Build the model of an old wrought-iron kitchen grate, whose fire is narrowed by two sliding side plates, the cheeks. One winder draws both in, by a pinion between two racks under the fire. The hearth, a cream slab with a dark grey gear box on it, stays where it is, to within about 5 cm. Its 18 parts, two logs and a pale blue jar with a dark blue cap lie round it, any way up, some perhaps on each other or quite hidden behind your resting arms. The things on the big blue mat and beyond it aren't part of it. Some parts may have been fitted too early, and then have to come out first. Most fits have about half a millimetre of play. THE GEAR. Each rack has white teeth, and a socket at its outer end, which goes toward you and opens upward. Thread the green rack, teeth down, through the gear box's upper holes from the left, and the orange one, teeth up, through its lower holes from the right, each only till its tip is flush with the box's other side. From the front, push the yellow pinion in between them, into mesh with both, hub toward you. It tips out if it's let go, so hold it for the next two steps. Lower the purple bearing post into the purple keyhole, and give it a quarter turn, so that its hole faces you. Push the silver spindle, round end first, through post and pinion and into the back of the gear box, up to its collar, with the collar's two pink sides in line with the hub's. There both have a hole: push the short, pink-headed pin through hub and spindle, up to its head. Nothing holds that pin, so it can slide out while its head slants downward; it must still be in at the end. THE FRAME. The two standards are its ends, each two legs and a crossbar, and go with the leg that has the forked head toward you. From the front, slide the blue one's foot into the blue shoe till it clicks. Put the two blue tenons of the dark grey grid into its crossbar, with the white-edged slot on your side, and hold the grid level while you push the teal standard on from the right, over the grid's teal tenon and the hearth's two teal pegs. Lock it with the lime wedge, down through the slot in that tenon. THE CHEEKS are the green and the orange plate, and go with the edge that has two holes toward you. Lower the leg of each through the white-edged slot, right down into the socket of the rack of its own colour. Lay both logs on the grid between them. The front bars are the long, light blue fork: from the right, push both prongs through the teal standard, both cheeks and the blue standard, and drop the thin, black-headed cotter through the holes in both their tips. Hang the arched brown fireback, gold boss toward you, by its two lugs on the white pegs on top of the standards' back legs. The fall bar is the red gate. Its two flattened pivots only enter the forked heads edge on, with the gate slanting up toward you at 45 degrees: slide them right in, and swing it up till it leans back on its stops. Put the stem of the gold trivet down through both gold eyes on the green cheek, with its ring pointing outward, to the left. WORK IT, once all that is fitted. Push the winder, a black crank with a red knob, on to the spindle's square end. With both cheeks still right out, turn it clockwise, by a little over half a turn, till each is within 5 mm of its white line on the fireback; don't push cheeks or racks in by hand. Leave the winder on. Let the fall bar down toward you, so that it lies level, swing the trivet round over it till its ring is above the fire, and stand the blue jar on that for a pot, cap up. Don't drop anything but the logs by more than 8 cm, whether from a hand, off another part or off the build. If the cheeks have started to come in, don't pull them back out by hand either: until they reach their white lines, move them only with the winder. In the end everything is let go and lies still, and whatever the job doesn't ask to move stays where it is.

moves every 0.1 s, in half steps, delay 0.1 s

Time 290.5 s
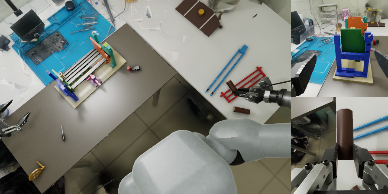C574 R596742323429563532566543562024e628617261 L382715302554518583584500446083e394661180

R383464518498484523490
R382466516498484519490
R381470515498484514490e500502533
R381476513498486510490e498500537
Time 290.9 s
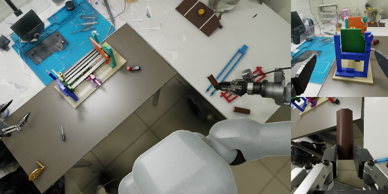C574 R573735328418552523552552568024e631620265 L382715302554518583584500446083e394661180

R381478509496488503490
R379476508497488501490
R376480506497488496490
R376484506498490495490
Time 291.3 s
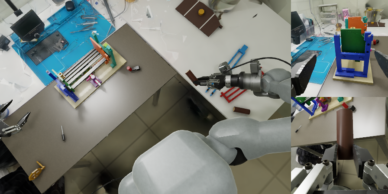C574 R550731331416552516546554570024e630620271 L382715302554518583584500446083e394661180

R377482502500490491490e495502540
R378484501497490488490e493504548
R379488499496490485490
R377488500499492484490
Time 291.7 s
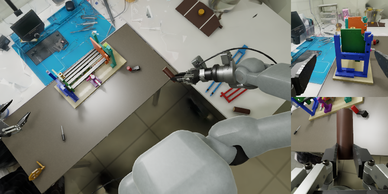C574 R526730334420560511548552571024e630623280 L382715302554518583584500446083e394661180

R376488502501492483490
R375488499503492484490
R377488504502494486490e473568633
R377488509502496486490e421518635
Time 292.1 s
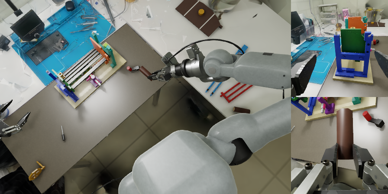C574 R502729335429570509553545572024e629632299 L382715302554518583584500446083e394661180

R377496513504498482490
R370502510505498480490e321418600
R371506506507498481490
R378506511508500482490
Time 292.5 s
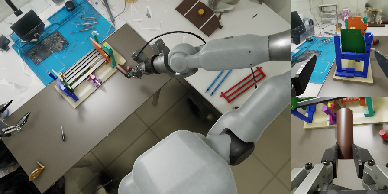C574 R478728338439579511559536572024e604626320 L382715302554518583584500446083e394661180

R380508517513502482490
R379508523517504482490e354514549
R387510520518506484490e383562567
R389512510516506490490
